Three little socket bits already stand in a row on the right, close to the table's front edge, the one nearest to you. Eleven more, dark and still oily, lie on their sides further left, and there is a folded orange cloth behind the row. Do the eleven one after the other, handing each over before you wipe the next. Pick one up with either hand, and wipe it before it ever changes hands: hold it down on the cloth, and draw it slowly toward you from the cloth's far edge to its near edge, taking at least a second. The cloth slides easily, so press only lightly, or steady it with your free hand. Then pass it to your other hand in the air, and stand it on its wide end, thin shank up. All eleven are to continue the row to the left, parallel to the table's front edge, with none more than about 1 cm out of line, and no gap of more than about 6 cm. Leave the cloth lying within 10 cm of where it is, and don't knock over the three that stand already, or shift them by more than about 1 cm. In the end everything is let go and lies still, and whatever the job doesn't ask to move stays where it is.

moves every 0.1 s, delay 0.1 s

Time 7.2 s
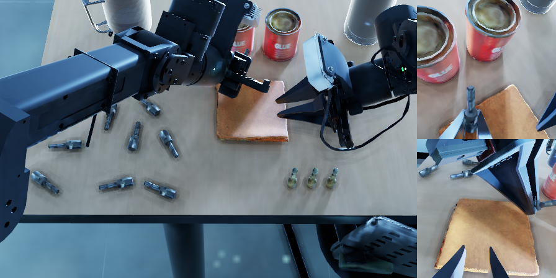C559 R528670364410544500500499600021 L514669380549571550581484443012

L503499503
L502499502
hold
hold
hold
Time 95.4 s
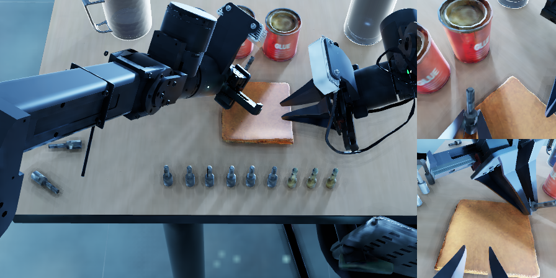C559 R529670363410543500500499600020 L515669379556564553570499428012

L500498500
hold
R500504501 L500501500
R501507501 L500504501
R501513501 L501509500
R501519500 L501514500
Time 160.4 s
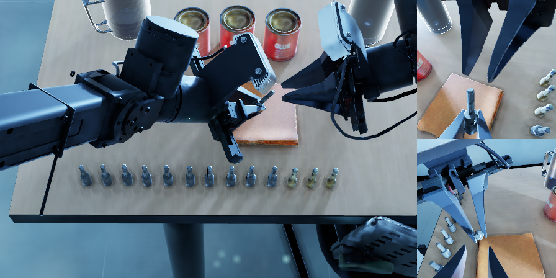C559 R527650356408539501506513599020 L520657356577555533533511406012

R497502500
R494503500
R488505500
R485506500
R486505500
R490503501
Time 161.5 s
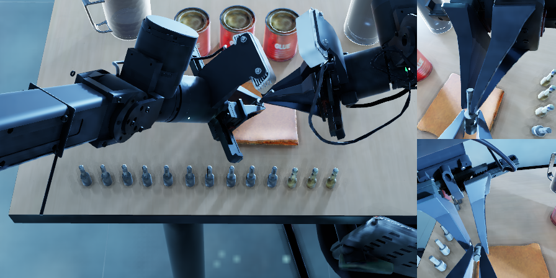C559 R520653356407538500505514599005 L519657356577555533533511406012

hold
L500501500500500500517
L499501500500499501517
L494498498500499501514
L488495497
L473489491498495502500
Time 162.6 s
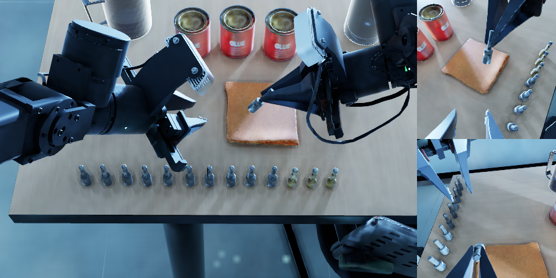C559 R520652356408539501507513599005 L499652349568561539546506411028

R444501486502500487496 L423496482492473504500
R436503485502501485496 L423496482493472503500
R430505483503502482496 L423496482494472502500
R429504483503502481496 L423496482495472502500
R429503484503502481496 L424497481497472501500
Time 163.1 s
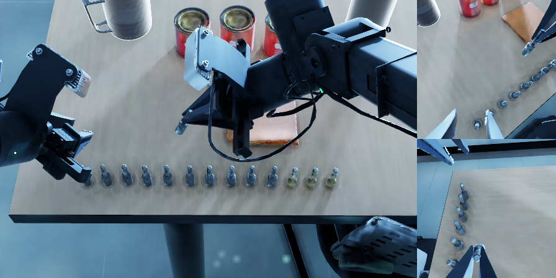C559 R491652347420560501506507600005 L459648340542570558581500441028

R430508483502503481496 L424497480498472500500
R437515482501503480496 L433498482500476499500
R441515483501503481496 L441498484501479499500
R457522488500503485496 L462499489501487499500
R471529491499503487496 L478499493500492499500
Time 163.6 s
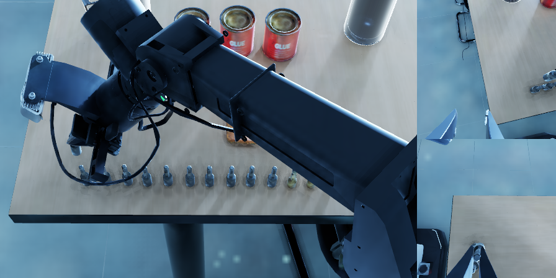C559 R457653338438579505507499600005 L426645332516570570597500478028

R489532498499503492496 L492501497500497499500
R499532501500502495496 L498502498
R501523504
R498514505
R499509504
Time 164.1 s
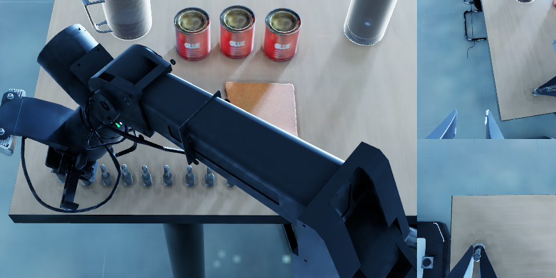C559 R452664336447584505508500600005 L423645331514570570598499482028

R499505504
R500504504
R500503504
R499503504
R499503503
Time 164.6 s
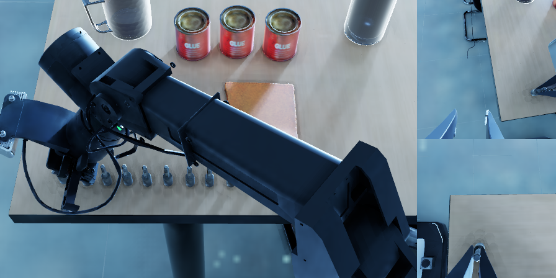C559 R452665336446584505508499600005 L423645331514570571598499482028

R500503502
R500503502
R500503501
hold
hold
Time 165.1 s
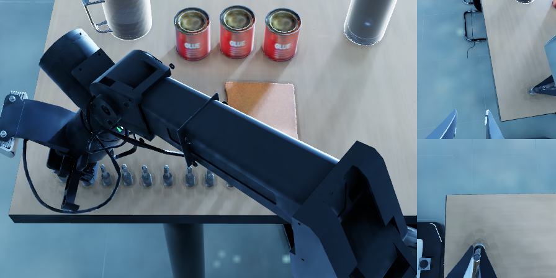C559 R451666337447584506509499600005 L423645331514569571598499482028

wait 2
R500501500
R500502500
R500505500
R501507499
R501507499
R501505499
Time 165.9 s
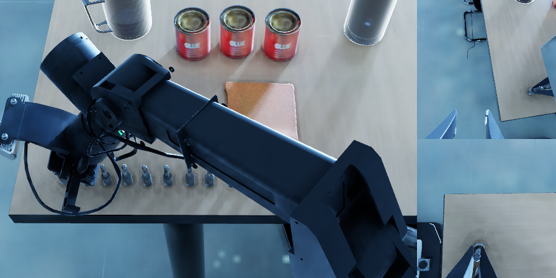C559 R451668337447584506509499600005 L423645331514569571598499482028

R500501500500500501516
R500500500500500500516
R501497499500500500512
R501494499
R501485499
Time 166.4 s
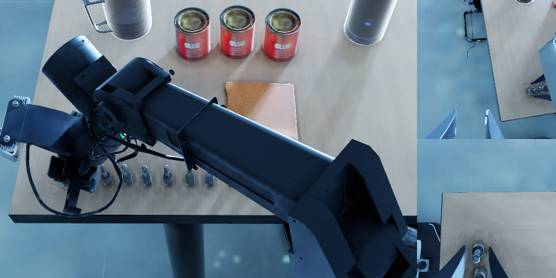C559 R451669337446584506509498600020 L423645331514569571598499482028

R501475499
R505468497500501501500
R510469494499503500500
R522471490500508502507
R533473486501513505507
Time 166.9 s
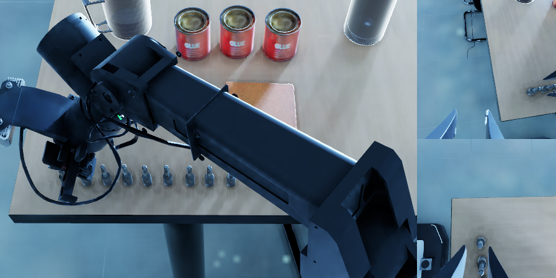C559 R454658336446584507511498599022 L423645331514569571598499482028

R539472486503517509521
R542469487505520512518
R539472488504519512516
R535475489503517512508
R523483493502511508500
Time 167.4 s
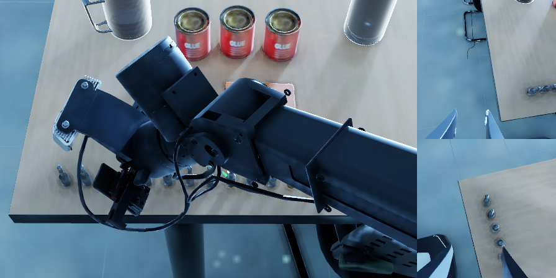C559 R474647327441576525536497593048 L423645331514569571598499482028

R513489497501507505500
R505496499501504503500
R503499499
hold
R500498500
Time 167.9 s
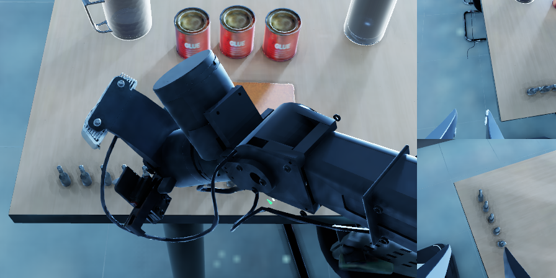C559 R479644326439572532544498590050 L423645331514569571598499482028

hold
hold
hold
hold
hold
hold
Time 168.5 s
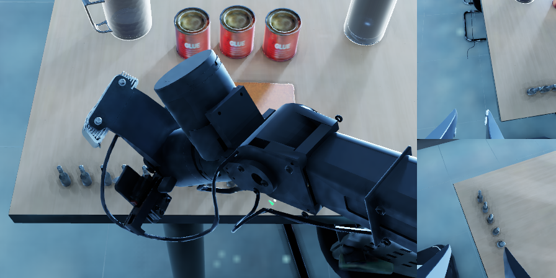C559 R479643326438572532545498589050 L423645331514569571598499482028

hold
hold
hold
hold
hold
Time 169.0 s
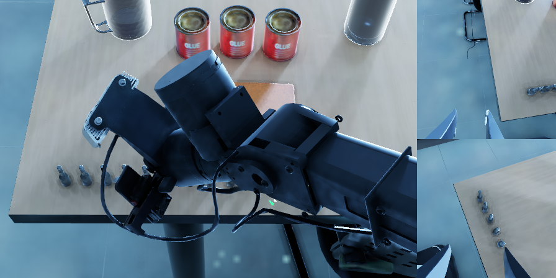C559 R479643326439572532545498589050 L423645331514569571598499482028

hold
hold
hold
hold
hold
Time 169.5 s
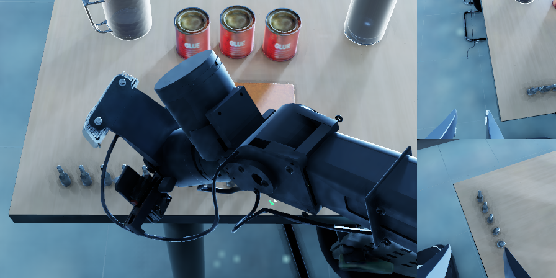C559 R479643326439572532545498589050 L423645331514569571598499482028

done
